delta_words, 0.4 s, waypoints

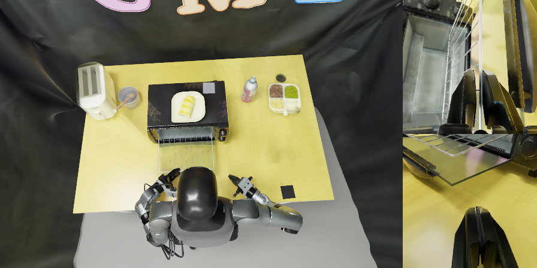R 122 1098 182, -71 27 65, 67 0 74, 0. L -117 1073 207, 68 24 70, 2 94 -35, 6. Camera 1149, -1 94 34, 100 1 0

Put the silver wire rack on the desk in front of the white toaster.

R right 0 L up 4 near 11 tipaway 19 tipleft 1 close 6
